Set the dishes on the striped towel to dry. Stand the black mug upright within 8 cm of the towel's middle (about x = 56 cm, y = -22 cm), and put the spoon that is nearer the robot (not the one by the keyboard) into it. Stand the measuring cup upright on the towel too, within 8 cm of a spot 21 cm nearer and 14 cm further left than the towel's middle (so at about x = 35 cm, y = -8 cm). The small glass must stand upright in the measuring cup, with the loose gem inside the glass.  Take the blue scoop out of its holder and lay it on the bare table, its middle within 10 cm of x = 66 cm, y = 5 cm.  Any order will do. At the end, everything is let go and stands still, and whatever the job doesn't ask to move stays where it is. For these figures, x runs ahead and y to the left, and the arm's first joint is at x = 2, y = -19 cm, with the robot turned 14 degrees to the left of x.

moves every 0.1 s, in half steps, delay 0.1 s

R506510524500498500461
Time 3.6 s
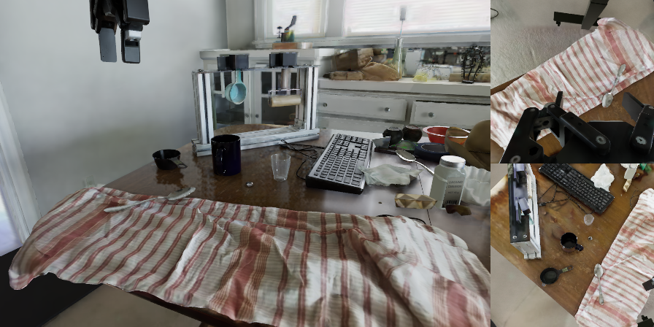C522 R452508357491599492435500576085e358395314

R512522549500498498461
R518534575502496499464
R522542592502498499474
R526542593502498500484
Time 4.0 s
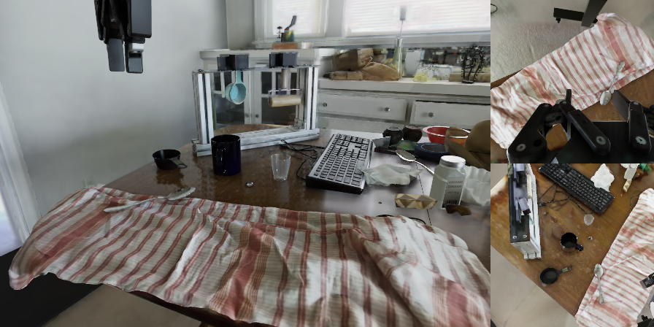C522 R453510363493599493434501575057e361395316

R531542597502498500494
R535542598
R536542600502498499500
R530532578
